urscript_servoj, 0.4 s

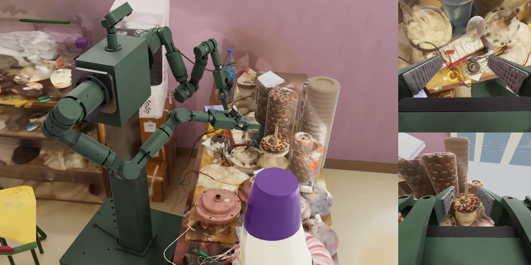R joints 140 -105 31 77 0 -51 -144, 599 95 356, 73 61 -32, 64 -77 0, 49. L joints -109 -87 109 -139 -7 139 -24, 394 424 216, 30 -3 -95, -1 -100 3, 85. Camera 910 -1475 1389, -28 78 -56, 94 34 0
servoj([2.4348, -1.8413, 0.5403, 1.3431, 0.0056, -0.8840, -2.5074]) # right
rq_move(108) # right
servoj([-1.8972, -1.5262, 1.8999, -2.4344, -0.1178, 2.4297, -0.4185]) # left
rq_move(0) # left

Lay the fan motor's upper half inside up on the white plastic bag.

servoj([2.4184, -1.7615, 0.5344, 1.6198, 0.0304, -1.0816, -2.5034]) # right
rq_move(102) # right
